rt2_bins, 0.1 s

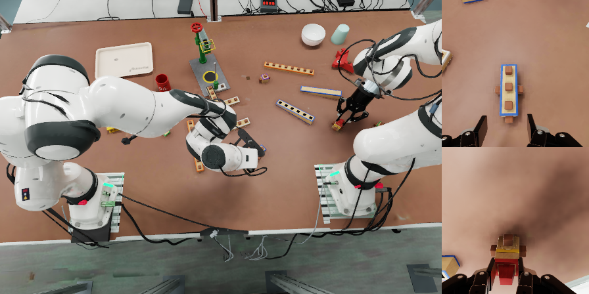R 255 -550 53, -33 33 -88, -68 -73 -1, 31. L 91 -106 82, 30 -39 -87, -80 -60 0, 54. Camera -257 11 1030, 39 -1 -92, -5 -100 -1

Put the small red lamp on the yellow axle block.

0 128 128 128 128 128 128 254 128 128 128 128 128 128 100
